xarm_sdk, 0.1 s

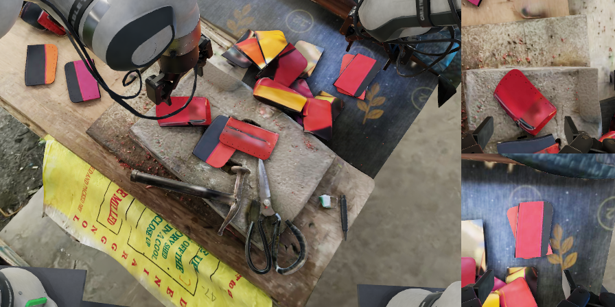R 532 -292 125, -1 -1 -100, -49 -87 2, 83. L 429 90 131, 2 -1 -100, 76 -64 3, 87. Camera -1 1 876, 37 -2 -93, 5 -100 4
right.set_servo_cartesian([532.4, -291.8, 124.6, 179.0, 0.1, -29.4])
right.set_gripper_position(795)
left.set_servo_cartesian([428.7, 90.1, 130.8, 178.5, -0.3, 49.9])
left.set_gripper_position(829)

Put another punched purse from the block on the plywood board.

right.set_servo_cartesian([532.3, -291.8, 124.6, 179.0, 0.1, -29.4])
right.set_gripper_position(799)
left.set_servo_cartesian([422.9, 38.7, 127.7, 180.0, 0.2, 55.9])
left.set_gripper_position(831)
